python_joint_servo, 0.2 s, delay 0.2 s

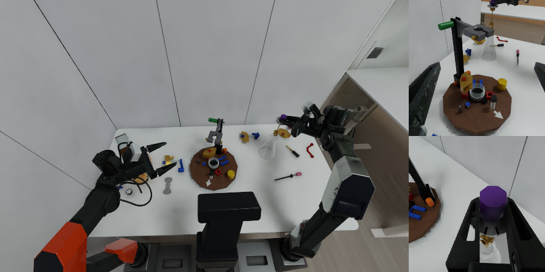R joints -17 101 -89 14 58 -23, 432 -318 279, 71 66 -26, 68 -73 0, 22. L joints -12 71 -52 -18 -51 3, 257 149 314, 45 -89 -3, -89 -45 1, 91. Camera -75 21 831, 62 0 -79, -3 -100 -2
right.servo_j([-0.305, 1.759, -1.558, 0.240, 1.004, -0.396])
right.gripper.move(0.022)
left.servo_j([-0.211, 1.246, -0.900, -0.307, -0.887, 0.059])
left.gripper.move(0.091)

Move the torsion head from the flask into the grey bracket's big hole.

right.servo_j([-0.249, 1.696, -1.539, 0.299, 1.023, -0.415])
right.gripper.move(0.000)
left.servo_j([-0.210, 1.246, -0.898, -0.312, -0.888, 0.060])
